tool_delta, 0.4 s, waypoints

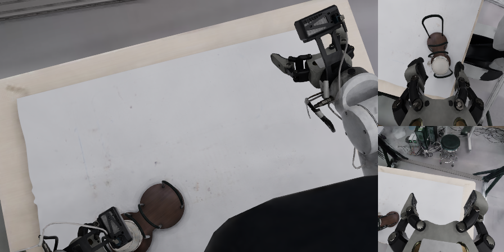R 212 839 332, -35 57 75, 91 0 42, 120. L -139 977 -32, 53 78 34, 53 1 -84, 68. Camera 1151, 0 98 20, 100 0 0

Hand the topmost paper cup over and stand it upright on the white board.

L489500519500500500498
